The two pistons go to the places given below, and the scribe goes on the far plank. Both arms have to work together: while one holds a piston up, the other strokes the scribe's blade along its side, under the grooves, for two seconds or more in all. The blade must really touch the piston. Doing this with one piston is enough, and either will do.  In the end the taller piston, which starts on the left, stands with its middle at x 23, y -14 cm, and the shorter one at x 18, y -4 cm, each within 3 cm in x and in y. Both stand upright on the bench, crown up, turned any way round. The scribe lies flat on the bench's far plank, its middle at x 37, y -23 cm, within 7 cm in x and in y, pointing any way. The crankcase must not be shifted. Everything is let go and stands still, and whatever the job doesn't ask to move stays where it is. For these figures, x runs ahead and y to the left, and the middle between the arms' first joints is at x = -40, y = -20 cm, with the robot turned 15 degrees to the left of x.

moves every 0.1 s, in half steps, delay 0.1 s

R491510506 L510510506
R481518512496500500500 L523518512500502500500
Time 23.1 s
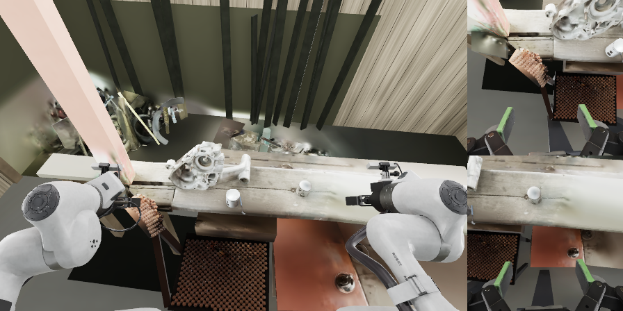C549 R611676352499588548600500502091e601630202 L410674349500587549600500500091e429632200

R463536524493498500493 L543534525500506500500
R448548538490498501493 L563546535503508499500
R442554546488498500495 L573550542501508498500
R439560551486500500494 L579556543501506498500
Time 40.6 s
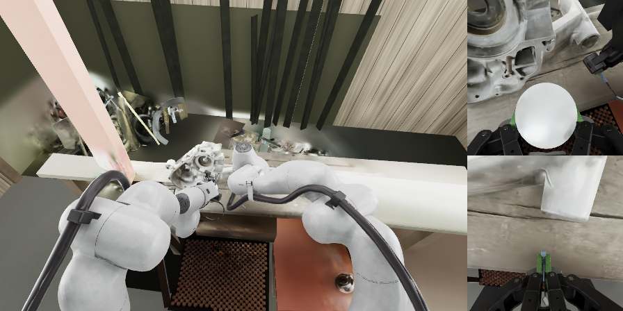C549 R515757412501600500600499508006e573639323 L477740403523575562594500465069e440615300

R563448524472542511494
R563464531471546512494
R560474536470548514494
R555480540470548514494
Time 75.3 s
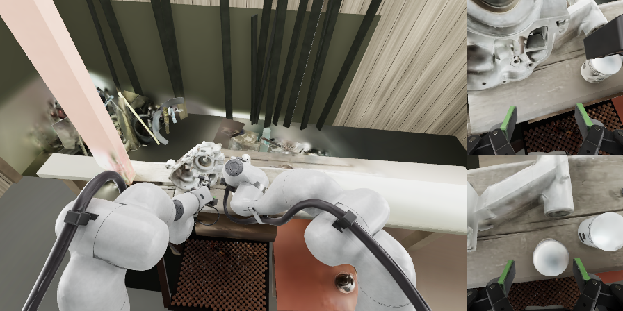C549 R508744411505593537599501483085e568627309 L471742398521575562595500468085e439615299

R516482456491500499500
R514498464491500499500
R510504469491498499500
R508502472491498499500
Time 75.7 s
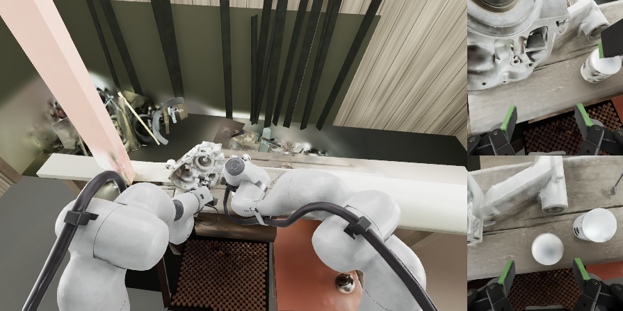C549 R509739408506593537599501483085e570623305 L471742398521575562595500468085e439615299

R506498475493498500500
R507496478494498498500
R507494485
R505494492
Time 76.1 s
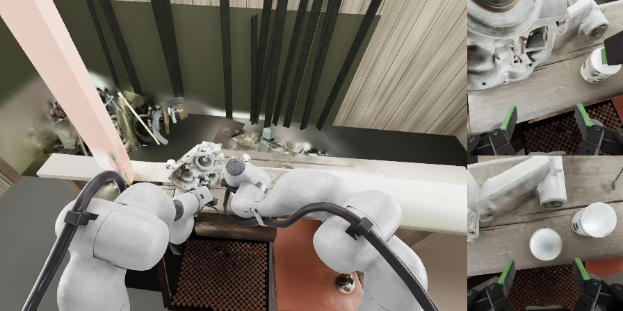C549 R509740405506594534599500483085e571622304 L471742398521575562595500468085e439615299

R504498498
hold
R501504503
R498504503
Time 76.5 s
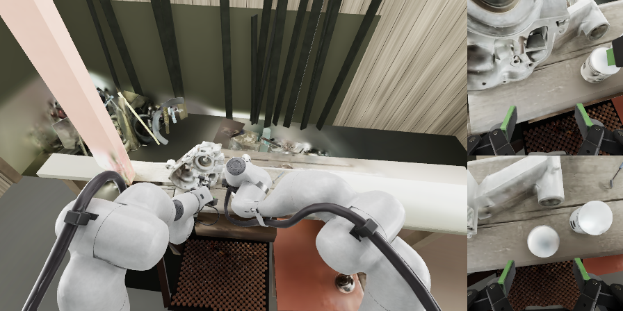C549 R510739404506594533599500484085e572621304 L471742398521575562595500468085e439615299

R498502503
R496502502
R498502503
R498502503
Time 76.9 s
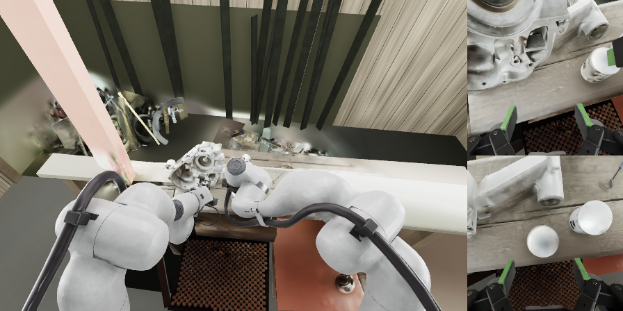C549 R510739404506594533599500484085e572621304 L471742398521575562595500468085e439615299

R498502503
R498502503
R498502503
R498502503
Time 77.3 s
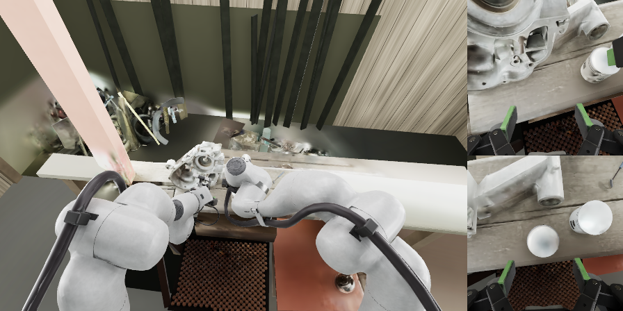C549 R510739404506594533599500484085e572621304 L471742398521576562595500468085e439615299

R498502503
R498502503
R498502503
R498502503
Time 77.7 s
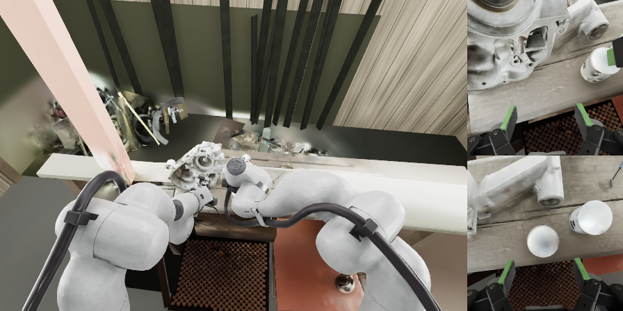C549 R510739404506594533599500484085e572621304 L471742398521576562595500468085e439615299

R498502503
R498502503
R498500503
R497500505
done
